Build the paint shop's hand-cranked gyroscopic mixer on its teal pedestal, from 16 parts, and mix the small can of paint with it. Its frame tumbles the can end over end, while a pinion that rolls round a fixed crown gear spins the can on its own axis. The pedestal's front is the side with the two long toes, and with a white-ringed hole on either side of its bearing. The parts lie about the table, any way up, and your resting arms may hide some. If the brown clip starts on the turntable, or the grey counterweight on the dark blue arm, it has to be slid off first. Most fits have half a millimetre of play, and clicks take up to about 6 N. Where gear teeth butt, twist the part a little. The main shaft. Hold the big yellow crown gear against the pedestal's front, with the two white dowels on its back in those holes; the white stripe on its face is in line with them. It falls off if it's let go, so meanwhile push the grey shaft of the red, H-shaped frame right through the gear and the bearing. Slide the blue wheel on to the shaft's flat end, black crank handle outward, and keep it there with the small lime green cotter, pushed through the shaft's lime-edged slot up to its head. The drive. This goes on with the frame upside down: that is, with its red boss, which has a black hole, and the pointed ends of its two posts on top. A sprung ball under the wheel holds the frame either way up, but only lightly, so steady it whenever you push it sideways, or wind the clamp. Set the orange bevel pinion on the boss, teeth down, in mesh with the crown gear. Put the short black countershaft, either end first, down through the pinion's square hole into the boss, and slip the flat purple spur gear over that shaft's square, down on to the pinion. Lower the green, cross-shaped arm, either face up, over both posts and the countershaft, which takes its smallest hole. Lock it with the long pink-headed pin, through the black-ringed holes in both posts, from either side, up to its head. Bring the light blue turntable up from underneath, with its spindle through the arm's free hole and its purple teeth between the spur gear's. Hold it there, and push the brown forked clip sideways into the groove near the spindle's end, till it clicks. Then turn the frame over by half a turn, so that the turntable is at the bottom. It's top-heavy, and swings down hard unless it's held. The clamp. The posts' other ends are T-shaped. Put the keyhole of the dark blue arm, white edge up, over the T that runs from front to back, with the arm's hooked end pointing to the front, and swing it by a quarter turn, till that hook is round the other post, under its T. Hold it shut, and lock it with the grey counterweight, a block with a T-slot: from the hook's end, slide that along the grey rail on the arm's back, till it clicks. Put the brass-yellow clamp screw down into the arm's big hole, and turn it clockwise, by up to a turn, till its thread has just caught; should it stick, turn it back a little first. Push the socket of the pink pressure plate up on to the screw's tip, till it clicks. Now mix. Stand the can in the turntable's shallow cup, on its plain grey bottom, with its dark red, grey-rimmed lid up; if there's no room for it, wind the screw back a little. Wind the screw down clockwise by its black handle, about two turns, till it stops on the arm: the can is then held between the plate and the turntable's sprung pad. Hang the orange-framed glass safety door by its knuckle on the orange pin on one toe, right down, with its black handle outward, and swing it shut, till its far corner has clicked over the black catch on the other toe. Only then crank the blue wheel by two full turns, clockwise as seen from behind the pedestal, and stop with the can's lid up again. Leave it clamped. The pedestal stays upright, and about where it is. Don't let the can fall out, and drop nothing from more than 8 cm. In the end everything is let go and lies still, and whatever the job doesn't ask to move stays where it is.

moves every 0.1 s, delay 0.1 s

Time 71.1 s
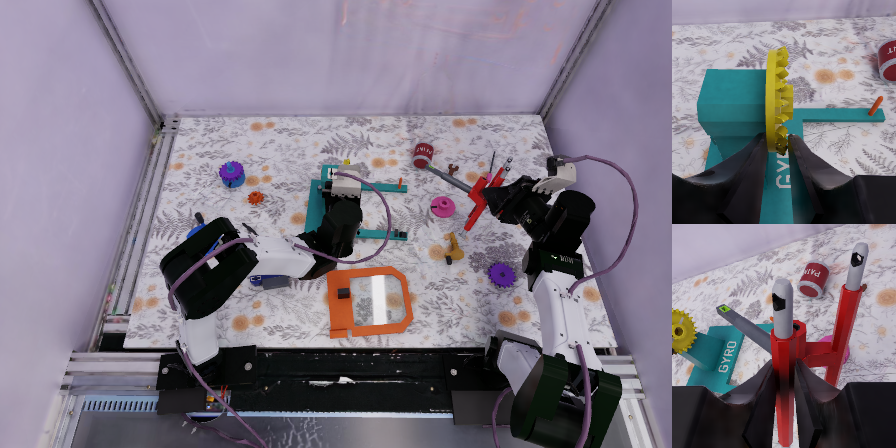C560 R577685382468517593588543522014 L504705395508512599600500492015

R466500525524484484490 L498501500
R473503524522487487490 L498501500
R473505521523489488490 L498501500
R471500518526489489490 L498501500
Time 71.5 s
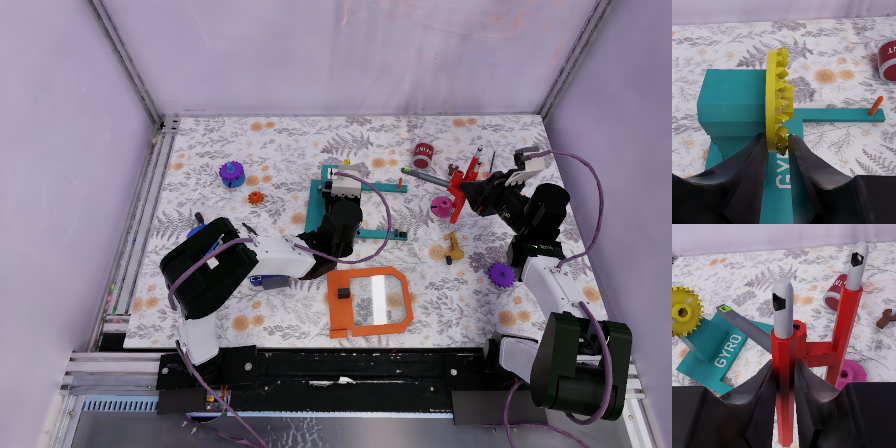C560 R568690389455512589586532539014 L504705395508512599600500492015

R470496515526490490490 L498501500
R468500510526490491490 L498501500
R470498504526491492490 L498501500
R471496501526491492490
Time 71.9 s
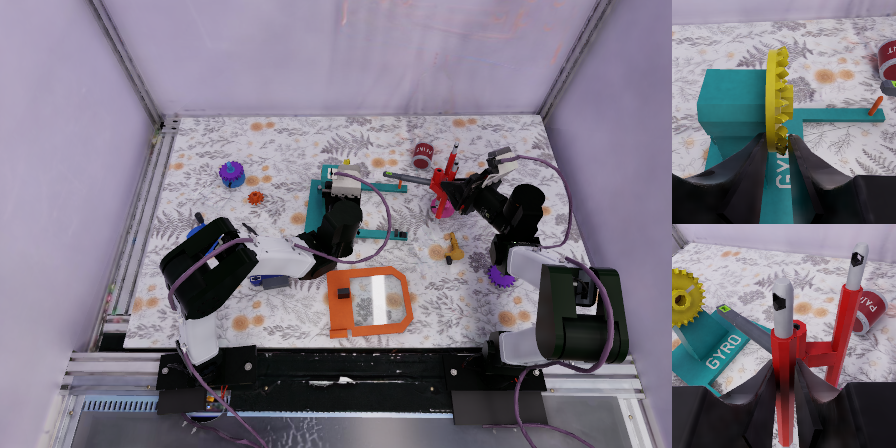C560 R559696394445505584583520553014 L504705395508512599600500492015

R477493499523493494490 L498501500
R481488497521496495490 L498501500
R484486496518498497490 L498501500
R485487495516499497490 L498501500
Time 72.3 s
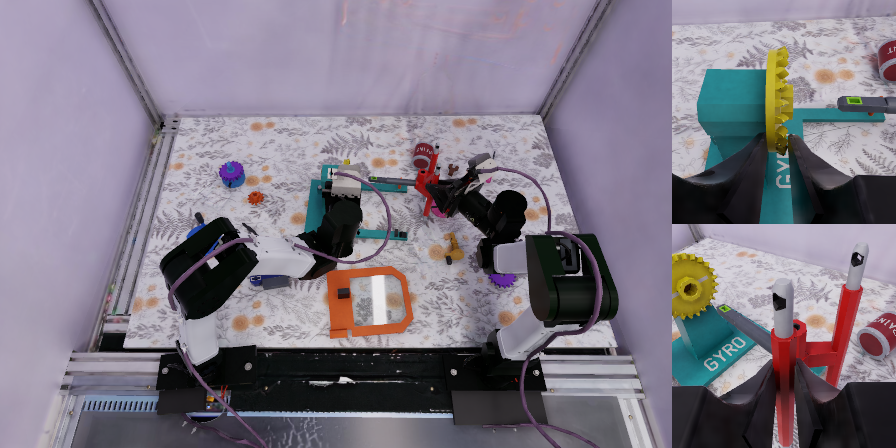C560 R550699396437497578577508563014 L504705395508512599600500492015

R488490495513500498490 L498501500
R492493496511501498490
R494494496509502499490 L498501500
R495494497508503500490 L498501500
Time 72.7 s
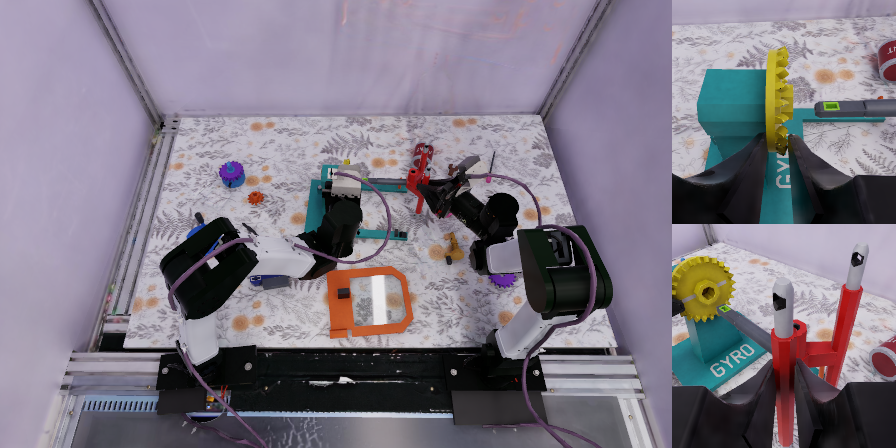C560 R546698395434493575575503567014 L504705395508512599600500492015

R494493497507504500490
R496492498507505500490 L498501500
R499492498507505500490 L498501500
R503492499506505500490
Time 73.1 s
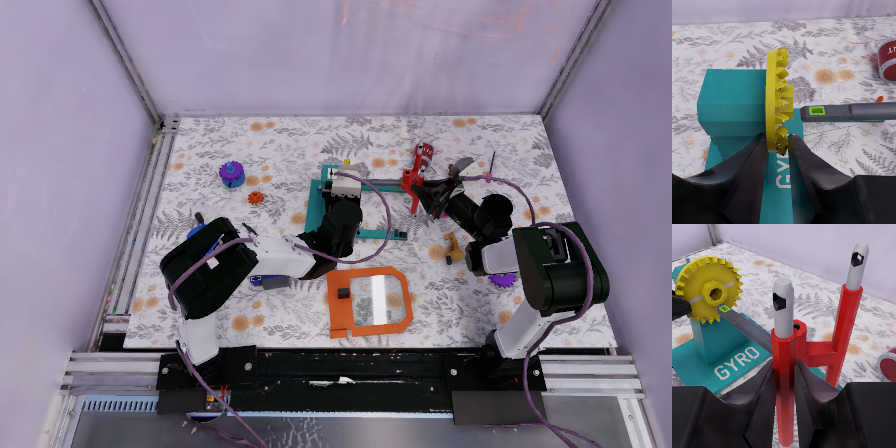C560 R543698395433493574574502567014 L504705395508512599600500492015

R505493499506505500490 L498501500
R505493498506505500490 L498501500
R504493498506504500490 L498501500
R503493498505504500490
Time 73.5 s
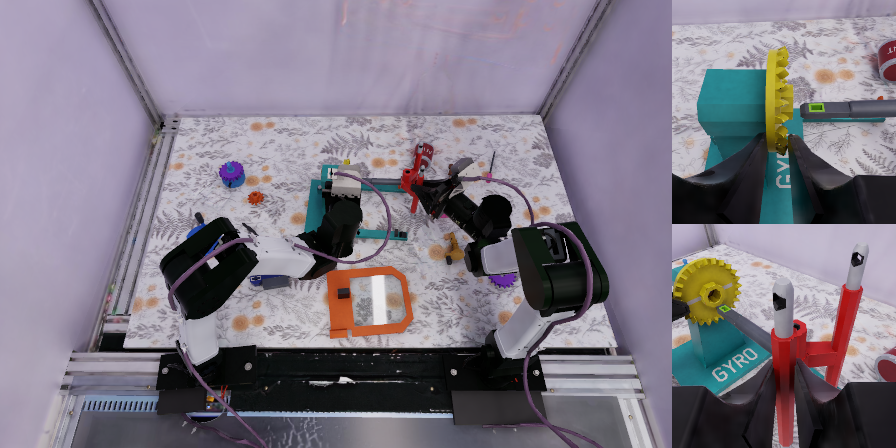C560 R543698395435492575576501565014 L504705395508512599600500492015

R502493499504502501490 L498501500
R501494499503501501490 L498501500
R501495499
R500498499
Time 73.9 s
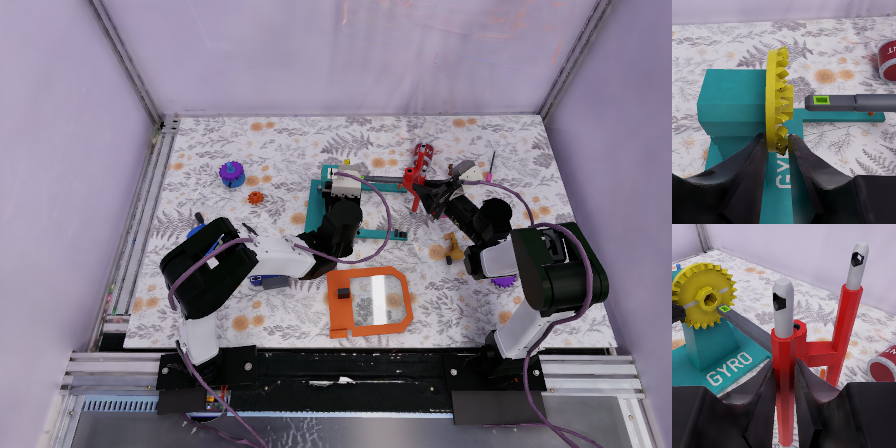C560 R544697395436489576577498564014 L504705395508512599600500492015

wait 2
L498501500
hold
R499501499
hold
R498500498 L498501500
R497500498 L498501500
R497500498 L498501500
R497499498499499501490 L498501500
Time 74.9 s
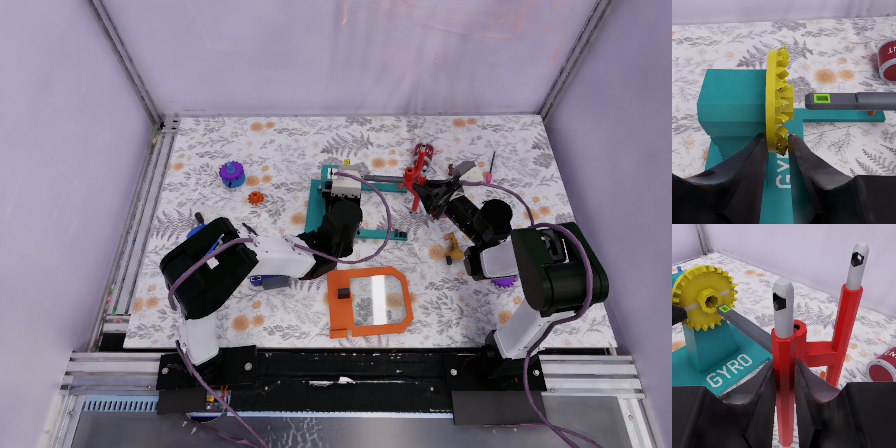C560 R543697394436489576577498564014 L504705395508512599600500492015

R498499498
R498499499 L498501500
R499499499 L498501500
R499499499
hold
L498501500
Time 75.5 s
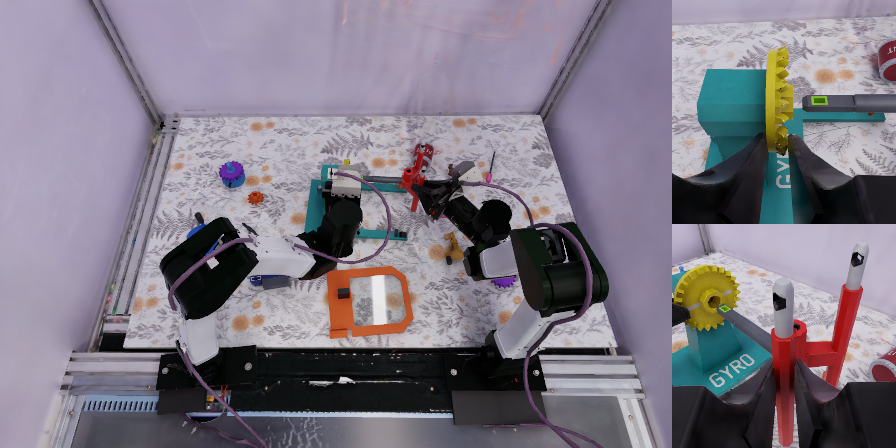C560 R543697394436489576576499564014 L504705395508512599600500492015

hold
L498501500
L498501500
L498501500
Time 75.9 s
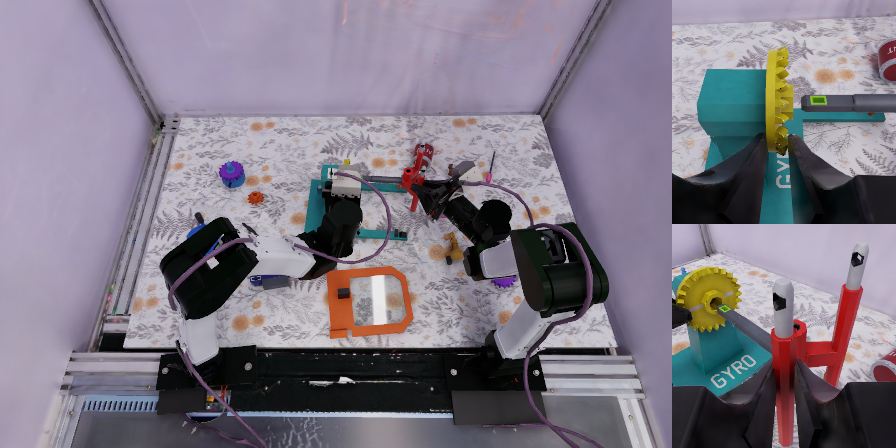C560 R543696394436488576576499565014 L504705395508512599600500492015

L498501500
L498501500
hold
L498501500
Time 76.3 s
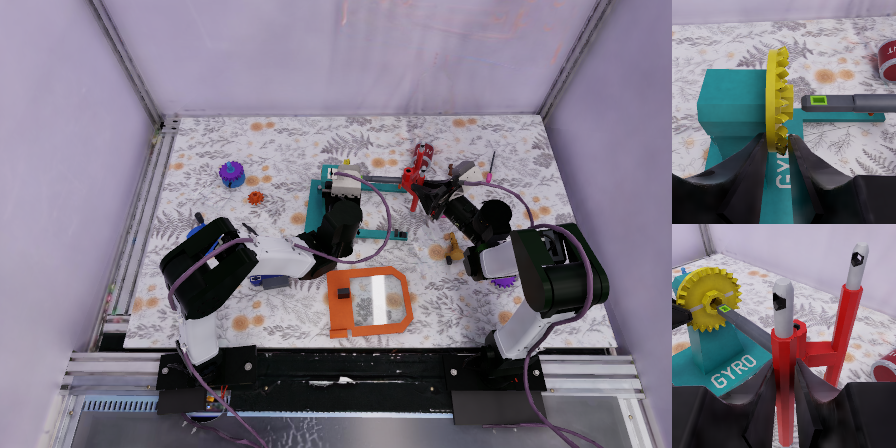C560 R543696394436488576576499565014 L504705395508512599600500492015

hold
L498501500
R499500500
R498500500 L498501500
R497499500 L498501500
R497499501 L498501500
R497499501 L498501500
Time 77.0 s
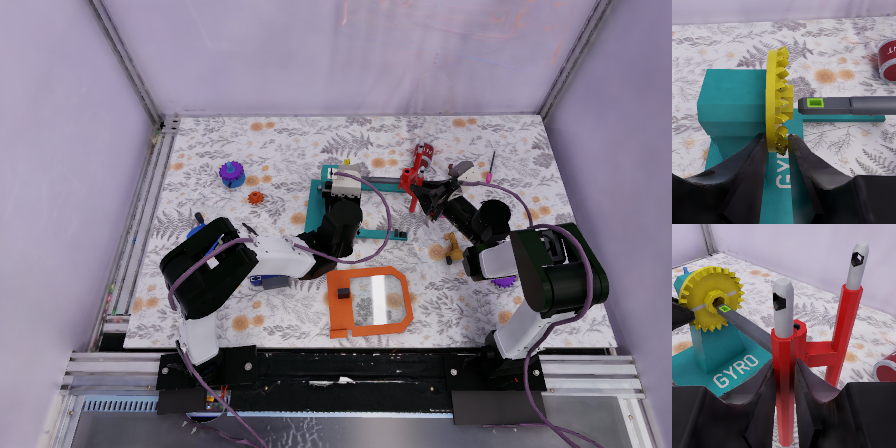C560 R542697393435489575576500565014 L504705395508512599600500492015

R497498502
R498497502
R498497503
R498497503 L498501500
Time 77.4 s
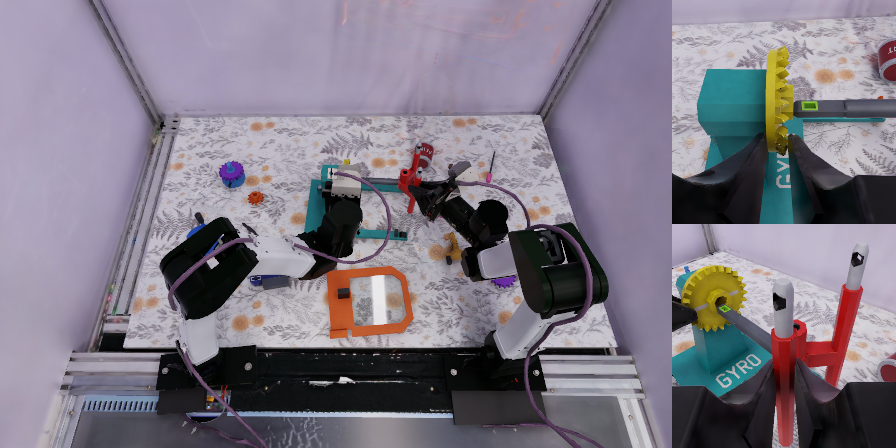C560 R541697393435489576576500565014 L504705395508512599600500492015

R497496503
R496496502
R495496502 L498501500
R494496502
